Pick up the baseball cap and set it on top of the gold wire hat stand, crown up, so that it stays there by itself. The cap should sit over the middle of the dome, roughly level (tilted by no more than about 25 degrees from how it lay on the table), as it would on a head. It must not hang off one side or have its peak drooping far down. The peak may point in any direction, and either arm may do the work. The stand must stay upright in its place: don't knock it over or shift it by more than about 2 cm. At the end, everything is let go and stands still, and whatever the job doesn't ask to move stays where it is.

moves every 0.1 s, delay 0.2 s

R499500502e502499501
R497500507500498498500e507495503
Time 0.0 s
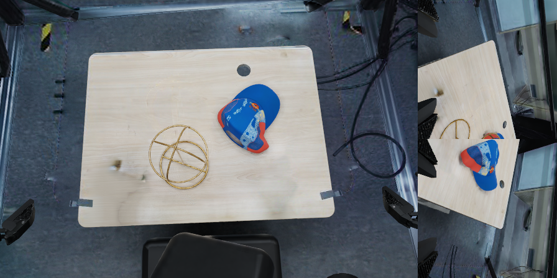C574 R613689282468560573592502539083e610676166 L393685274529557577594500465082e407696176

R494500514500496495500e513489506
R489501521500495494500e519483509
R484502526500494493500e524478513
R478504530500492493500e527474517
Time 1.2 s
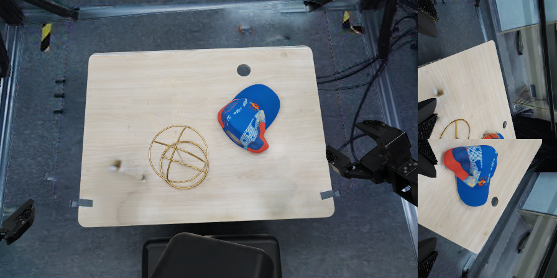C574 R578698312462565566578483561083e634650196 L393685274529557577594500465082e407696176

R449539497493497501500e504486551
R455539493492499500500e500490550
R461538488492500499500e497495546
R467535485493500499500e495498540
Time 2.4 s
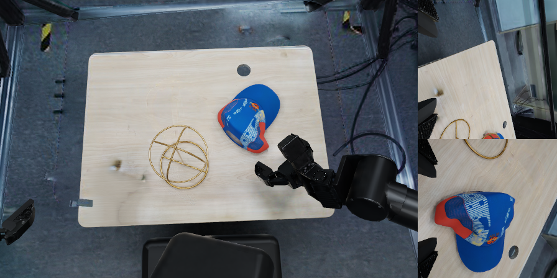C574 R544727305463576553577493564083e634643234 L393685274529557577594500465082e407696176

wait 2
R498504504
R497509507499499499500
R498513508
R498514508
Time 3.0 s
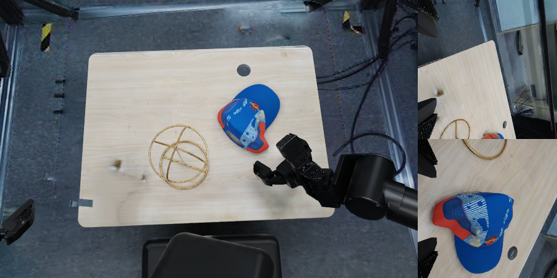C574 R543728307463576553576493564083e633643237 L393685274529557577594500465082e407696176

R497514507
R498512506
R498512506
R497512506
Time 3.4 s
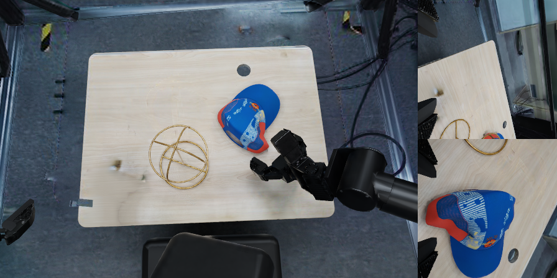C574 R541732310463577552576493565083e631644242 L393685274529557577594500465082e407696176

R497512506
R498512506
R498511505
R499508503
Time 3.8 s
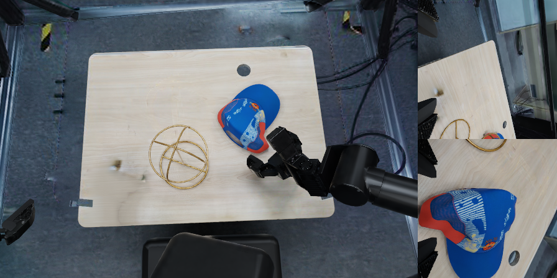C574 R539736313463577552576493565083e629645246 L393685274529557577594500465082e407696176

R499507502
R499506503
R500505501500500499460
R501503500500500499460
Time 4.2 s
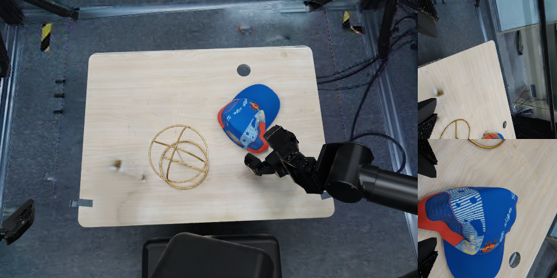C574 R538739314463577552576493565083e627645249 L393685274529557577594500465082e407696176

R501502499499500500460
R501502499499500500460
R502501500500500500460
R501501499500500500460
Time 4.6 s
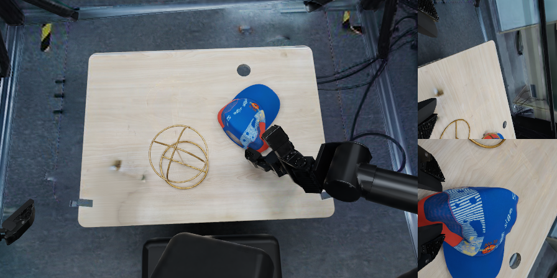C574 R538739315463577552576493565041e627646250 L393685274529557577594500465082e407696176

R501501499500500500460
R501501499500500500460
R501500499
R501499499
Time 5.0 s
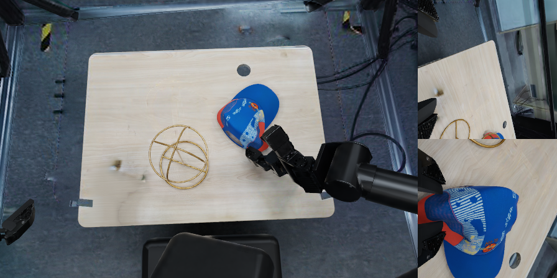C574 R538739315463577552576493565041e627645249 L393685274529557577594500465082e407696176

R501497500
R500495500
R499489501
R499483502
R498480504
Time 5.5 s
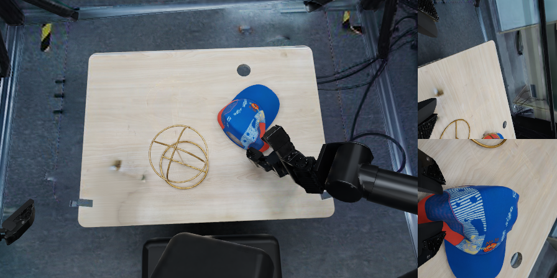C574 R539738313463578551576493565040e628645248 L393685274529557577594500465082e407696176

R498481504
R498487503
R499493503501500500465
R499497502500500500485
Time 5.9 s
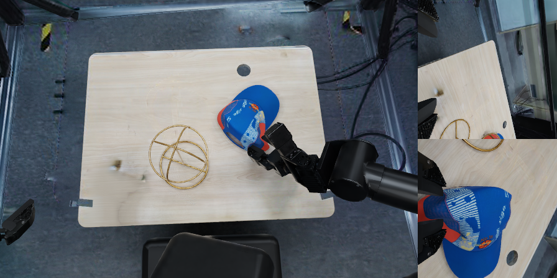C574 R538733314463577552576493565015e628643247 L393685274529557577594500465082e407696176

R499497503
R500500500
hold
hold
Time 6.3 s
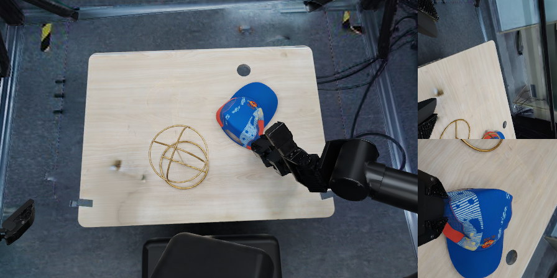C574 R539733314463577552576493565000e628643247 L393685274529557577594500465082e407696176

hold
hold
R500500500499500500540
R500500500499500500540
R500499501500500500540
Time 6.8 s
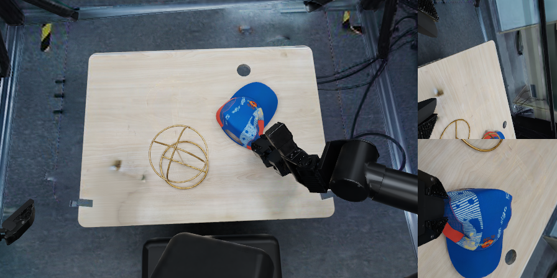C574 R539733313463578551576493565007e628643247 L393685274529557577594500465082e407696176

R500499502500500500540
R500499502500500500540
R500499501500500500534
R499499500500500500521
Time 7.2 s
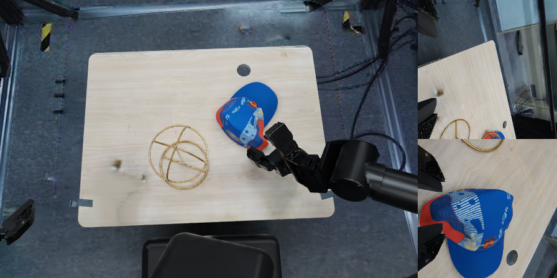C574 R539733314463578551576493565061e628643247 L393685274529557577594500465082e407696176

R499500500500500500510
hold
hold
hold
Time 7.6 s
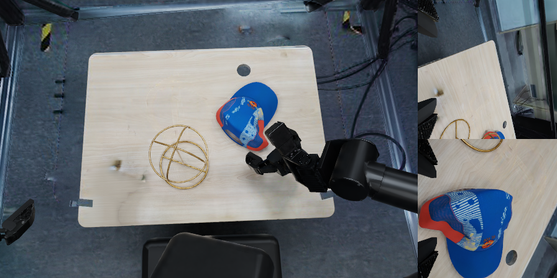C574 R538733314463578551576493565083e628643247 L393685274529557577594500465082e407696176

hold
R500502500
R501504500501500499500
R501505500502500498500
R500506499
R499506498500499499500
R501506498501499499500
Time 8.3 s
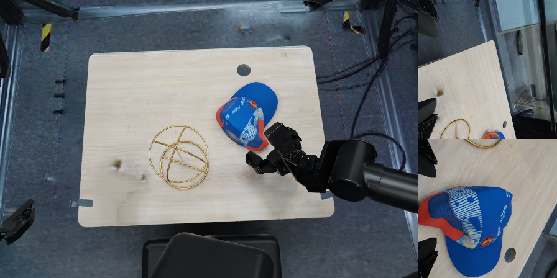C574 R539734315464577553576491565083e628644248 L393685274529557577594500465082e407696176

R501506499
R501506498500500499500
R501506499501500498500
R501506499
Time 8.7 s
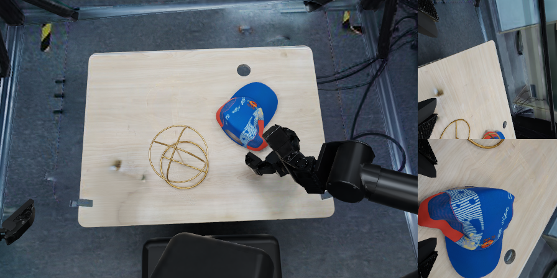C574 R539735315465577554575488565083e628644249 L393685274529557577594500465082e407696176

R501506498500499499500
R501505499
R501506498501499499500
R501506499
